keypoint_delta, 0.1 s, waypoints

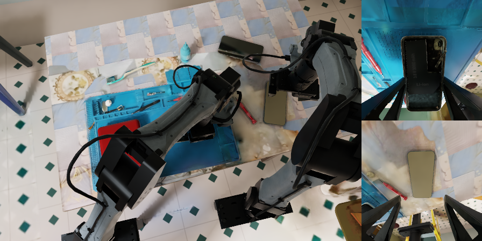R 309 714 309, 0 100 -1, 99 0 -17, 86. L 33 742 216, -17 98 -5, 24 -1 -97, 70. Camera 798, 0 95 31, 100 0 0

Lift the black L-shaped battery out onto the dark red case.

R501500501494498500503500498 L485504494508502508512502496
